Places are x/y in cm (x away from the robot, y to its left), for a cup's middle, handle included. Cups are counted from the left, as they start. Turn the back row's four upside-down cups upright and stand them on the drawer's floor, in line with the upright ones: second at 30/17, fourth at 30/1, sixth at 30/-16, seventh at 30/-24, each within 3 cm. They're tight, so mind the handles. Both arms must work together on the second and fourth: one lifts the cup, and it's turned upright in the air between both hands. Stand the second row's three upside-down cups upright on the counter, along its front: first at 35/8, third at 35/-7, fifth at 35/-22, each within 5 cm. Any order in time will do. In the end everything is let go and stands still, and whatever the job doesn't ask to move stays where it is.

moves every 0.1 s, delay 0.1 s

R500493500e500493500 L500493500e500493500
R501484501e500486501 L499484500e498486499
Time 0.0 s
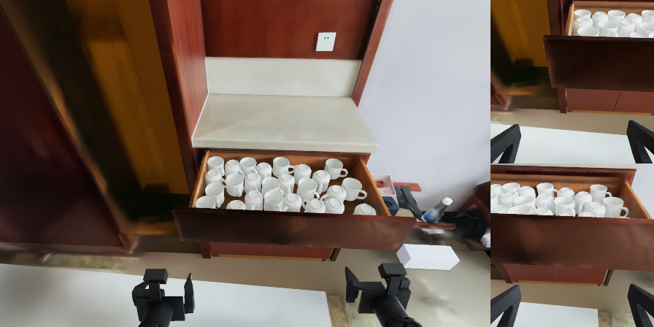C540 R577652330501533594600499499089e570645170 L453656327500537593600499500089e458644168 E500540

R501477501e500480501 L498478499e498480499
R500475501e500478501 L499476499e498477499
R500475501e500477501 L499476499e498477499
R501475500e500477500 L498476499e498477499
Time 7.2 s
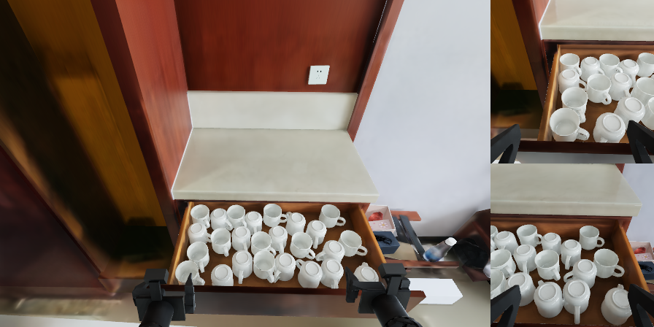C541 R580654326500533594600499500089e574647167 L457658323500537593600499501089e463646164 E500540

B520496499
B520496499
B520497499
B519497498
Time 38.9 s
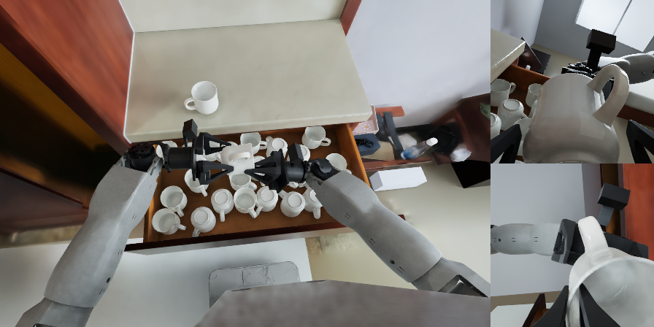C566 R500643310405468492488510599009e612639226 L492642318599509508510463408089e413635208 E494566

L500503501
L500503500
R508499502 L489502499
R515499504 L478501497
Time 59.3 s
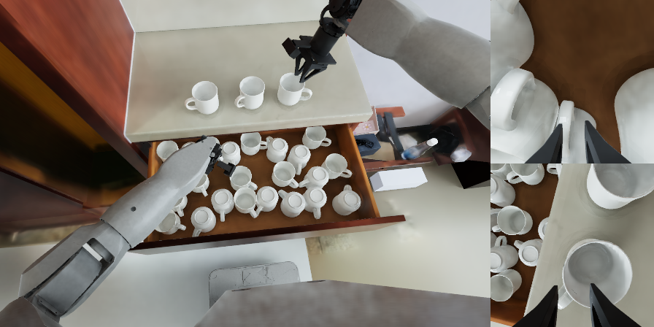C566 R539638380468594487463500593026e621585300 L463712344482596523457513411019e418630243 E494566

Re503494501 L498508507501500502500
Re504493502 L498507505
R501498501 L498506503
R500497502 L499504502497501502491
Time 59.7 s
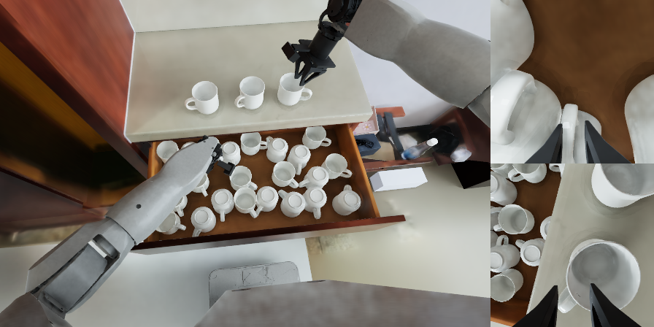C566 R539640379469594487463501593026e622584300 L462714346480595524457513411019e420630244 E494566

L498503501493503504491
R500503499 L499503499494502504485
R500502499 L498502499498500502490
L500503498
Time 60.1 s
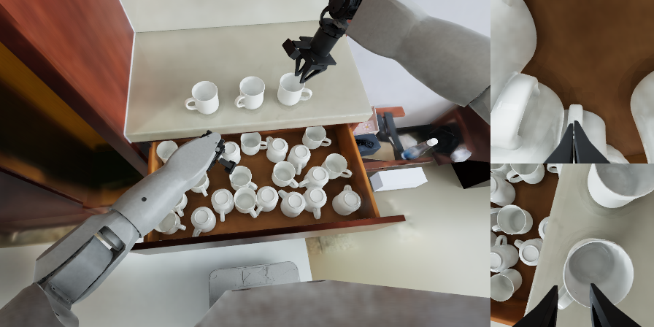C566 R539639380468594487463500593026e622583300 L463714348478596519454507412000e422630248 E494566

L499502499
hold
L498501499
L497496497501500500500
L496491494502500500500
L494488492503500501500
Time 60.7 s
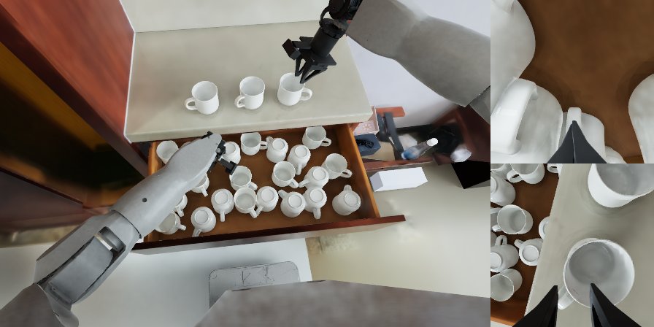C566 R539639380468594487463500593026e622583300 L463714347478596520454507412000e421630247 E494566

L494487491504500502500
L497486492504501502500
Re502494501 L499486493505502501500
Re503494502 L500487494506502501500
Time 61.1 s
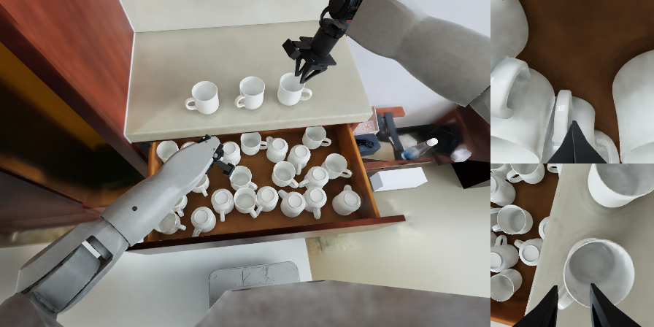C566 R539639379468594487463500593026e622583300 L462708344476594525454511412000e416629243 E494566

R501498501 L500487494506502501500
R500497502 L500487493506502501500
L501486493507502502500
R499503499 L501487492507501502500
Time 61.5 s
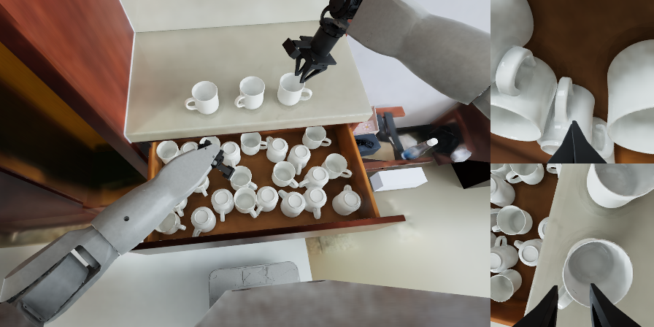C566 R539638380468594488464500593026e622581300 L462703342475591533451518414000e412628240 E494566

R500502499 L501488491506501502500
L501486490507501502500
L500485489508501502500
L501484486508500501500
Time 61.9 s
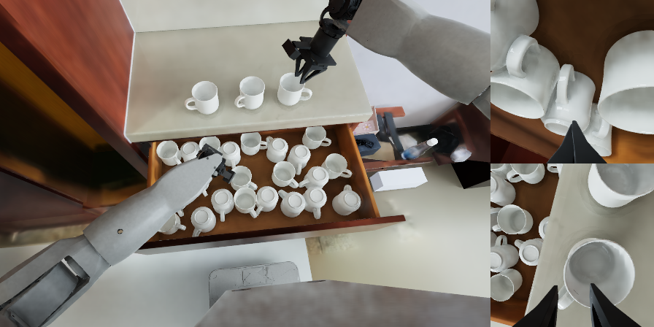C566 R539639380468594487463500593026e622581301 L462697339472586542450525417000e408627236 E494566

L501484482508500501500
L503481476509499499500
L504479472510498497500e486499470
L507477473502493485500e487499469
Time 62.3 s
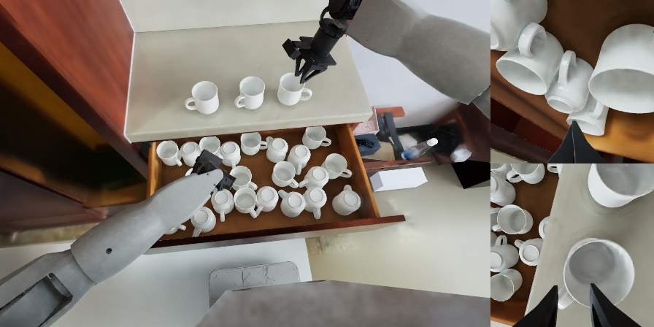C566 R539639380468594487463500593026e622581301 L463689333472580553451535420000e403626229 E494566

Re502495501 L510475475494489474500
Re502495501 L509472484490488469500
L507471492490489470500
R493503493499500506500 L510475491487489469500
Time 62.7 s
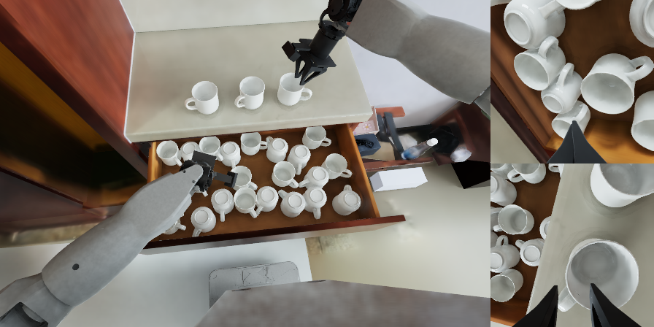C566 R539639379468594487463501593026e623581300 L467678326495590544478542412000e399625219 E494566

R485509483497499511500 L512477491487490469500
R476518465494497519500 L511478492487490469500
R470525453492496524500 L509479493486489469500
R467526448490495526505 L508479494485489468500
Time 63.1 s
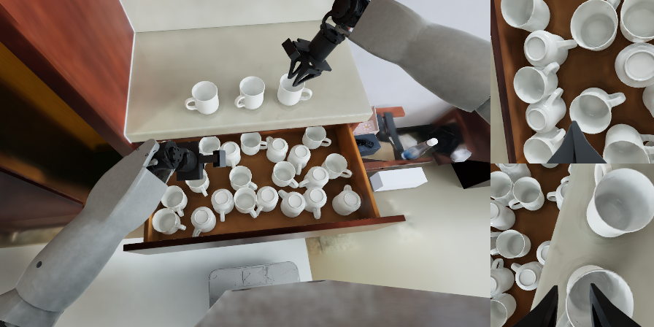C566 R531638374450585484462495592026e625585297 L468668324529591529509528404000e400627214 E494566

R477523460492496518505 L506490496491493481500
R473519462493497519500 L505489497492493482500
R476509472496498517500 L506493496494496487500
R473510466494497520500 L503485499492493480500
